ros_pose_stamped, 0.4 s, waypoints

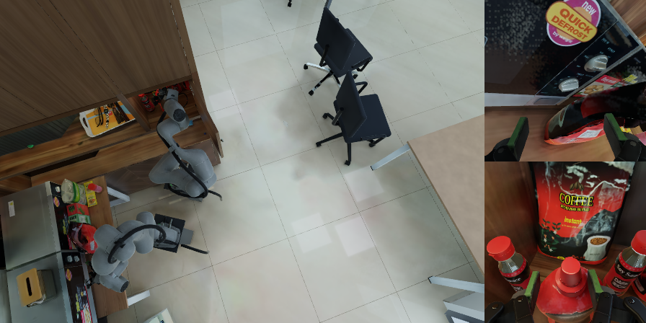R 81 -609 631, 67 -58 -47, -65 -76 1, 62. L 350 519 186, 93 -10 -34, 16 -73 66, 91. Camera -619 173 2121, 6 -29 -95, -98 -21 0
right_pose: {position: {x: 0.0810, y: -0.6090, z: 0.6313}, orientation: {x: 0.805, y: -0.296, z: 0.481, w: 0.181}}
right_gripper: {position: 0.0623}
left_pose: {position: {x: 0.3497, y: 0.5194, z: 0.1862}, orientation: {x: 0.773, y: 0.271, z: 0.517, w: 0.248}}
left_gripper: {position: 0.0908}

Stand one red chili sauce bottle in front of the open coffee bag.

right_pose: {position: {x: 0.0820, y: -0.6217, z: 0.6329}, orientation: {x: 0.801, y: -0.313, z: 0.476, w: 0.184}}
right_gripper: {position: 0.0191}
left_pose: {position: {x: 0.3497, y: 0.5186, z: 0.1868}, orientation: {x: 0.772, y: 0.274, z: 0.515, w: 0.251}}
